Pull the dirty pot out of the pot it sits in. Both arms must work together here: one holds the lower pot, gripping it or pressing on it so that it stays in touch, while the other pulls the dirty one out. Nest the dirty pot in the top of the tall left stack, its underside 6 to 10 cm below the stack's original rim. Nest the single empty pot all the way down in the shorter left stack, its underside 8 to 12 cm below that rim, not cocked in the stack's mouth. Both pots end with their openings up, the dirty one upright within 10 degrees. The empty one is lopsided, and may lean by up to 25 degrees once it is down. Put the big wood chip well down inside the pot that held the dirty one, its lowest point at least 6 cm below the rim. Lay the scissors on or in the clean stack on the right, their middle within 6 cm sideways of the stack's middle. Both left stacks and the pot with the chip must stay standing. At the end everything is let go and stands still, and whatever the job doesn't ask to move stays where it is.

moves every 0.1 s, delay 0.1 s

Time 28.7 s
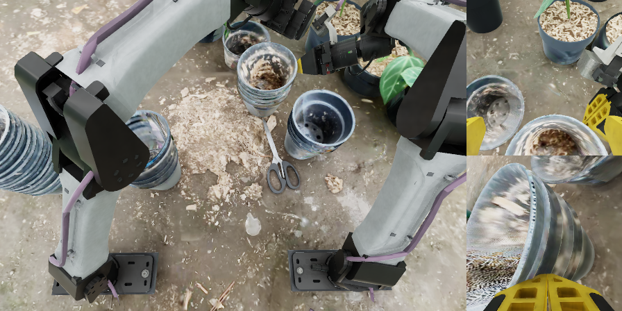C569 R539615356419556515553560561000 L526586364545566561580502440086

R505524495482504513500 L494526476488501508490
R505526494481504512500 L494520477489501507490
R504522493483504511500 L495516479490501506490
R503518496485504511500 L496513479491501506490
R504517496487503510500 L496512481492500505490
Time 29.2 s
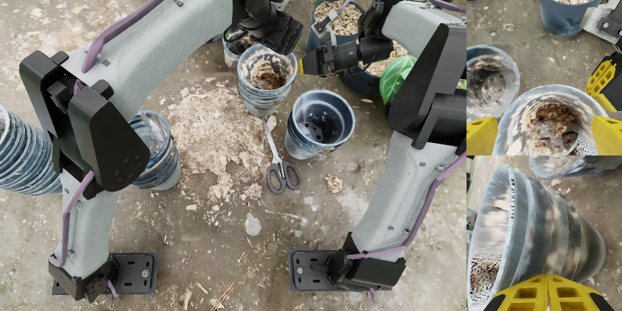C569 R539618355414549510547573549000 L523594359539576553579501439067

R504518496488503509500 L497511482492500504490
R504517496490503507500 L497508486494500503490
R504518496490503507500 L497506486494500503490
R504518496490503507500 L498506486494500503490
R504520497489503507500 L498507485494500504490
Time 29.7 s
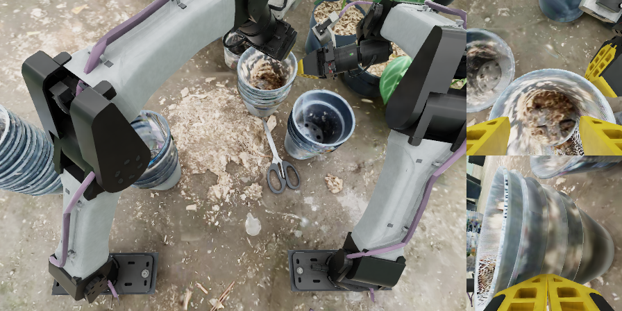C569 R539619355411545508544579543000 L522597357537579549580501439048

R504520497489503507500 L498508485494501504490
R504519497491503506500 L499506487495501503492
R504517497492502505500 L499505490496500502500
R505516497493502505500 L499504491496500502500
R505517497493502504500 L499504491496500502500
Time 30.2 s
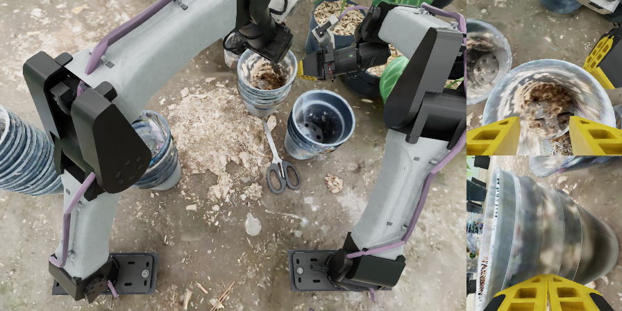C569 R539620355410543507542581540000 L522598355535581547579501439037

R505517497494502504500 L499503491497500502500
R504516498495501503500 L499502492497500501500
R502510498497501502500 L500502493
R500504498 L499501495
L499500497
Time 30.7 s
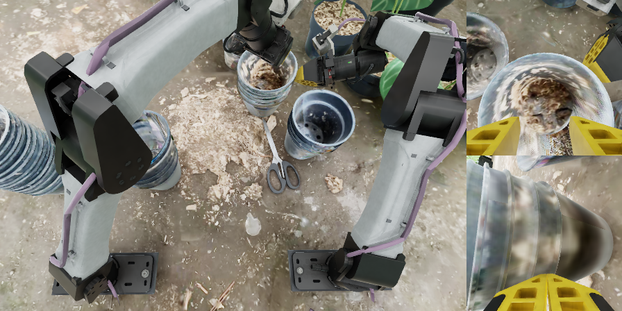C569 R541624354409540507540585534000 L522599353534583545579500439037

L500498498
L500498499
L500497500
R500498501 L501497500
R500497501 L501496500
